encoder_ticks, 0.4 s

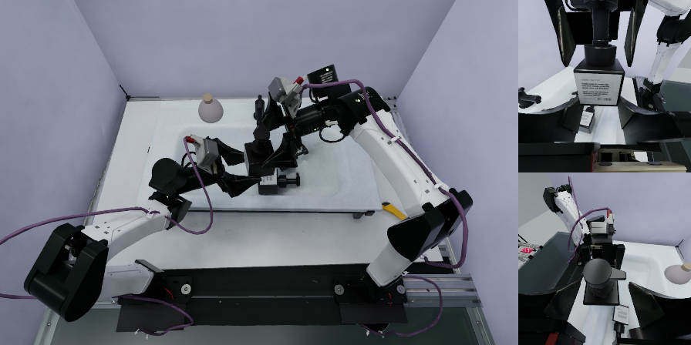R joints 28 98 107 -58 -68 -43, 259 6 343, -21 94 -25, 98 21 -4, 93. L joints -29 75 31 62 48 -15, 251 24 273, 23 -94 23, -97 -23 4, 63. Camera -112 12 854, 51 0 -86, 0 -100 0
2369,3162,3271,1389,1275,1555,93,1714,2898,2405,2748,2593,1874,63

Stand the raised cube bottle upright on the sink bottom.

2369,3216,3385,1176,1353,1406,93,1715,2900,2398,2765,2584,1871,50
